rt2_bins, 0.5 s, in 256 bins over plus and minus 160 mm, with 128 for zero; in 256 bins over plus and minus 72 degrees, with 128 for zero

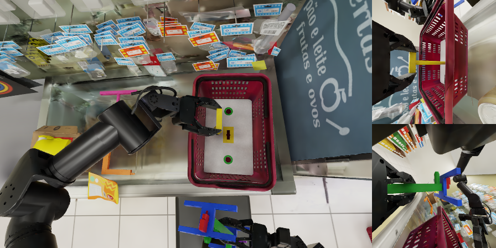R 94 -21 138, 19 98 -2, 89 -18 -41, 29. L 459 -37 261, -6 -80 -59, 100 -8 0, 72. Camera 296 -6 882, 24 12 -96, -1 -99 -13

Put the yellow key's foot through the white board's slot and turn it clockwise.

0 128 128 128 128 128 128 255 127 128 113 128 128 128 179
